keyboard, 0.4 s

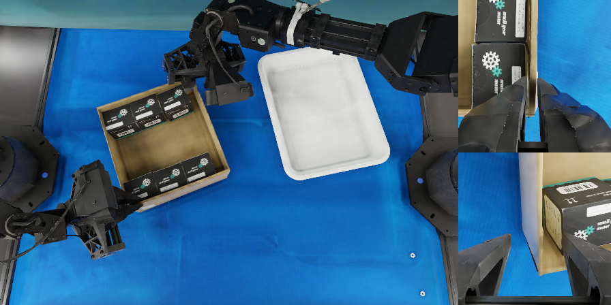R -72 619 329, -26 96 -10, -90 -28 -34, 40. L -177 610 81, 61 76 23, 34 1 -94, 6. Camera 687, -1 96 28, 100 1 0

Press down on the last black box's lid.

R> a7 f2 s3 x1 L> x5
